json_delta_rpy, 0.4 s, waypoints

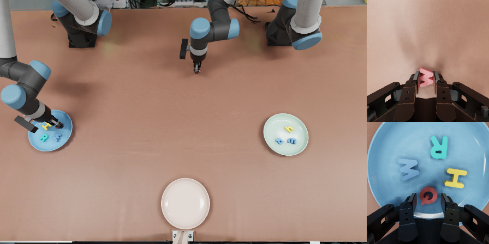R 507 -567 36, 0 0 -100, -52 -85 0, 41. L 215 84 25, 0 0 -100, -99 13 0, 21. Camera 868 39 1048, -34 -2 -94, 0 100 -2

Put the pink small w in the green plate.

{"right": {"position": {"x": -8.0, "y": 5.0, "z": 61.1}, "rotation": {"roll": 0.1, "pitch": 0.1, "yaw": 0.4}, "grip": 0.95}, "left": {"position": {"x": 36.9, "y": 42.0, "z": 49.9}, "rotation": {"roll": 0.0, "pitch": 0.1, "yaw": 0.2}, "grip": 0.00}}
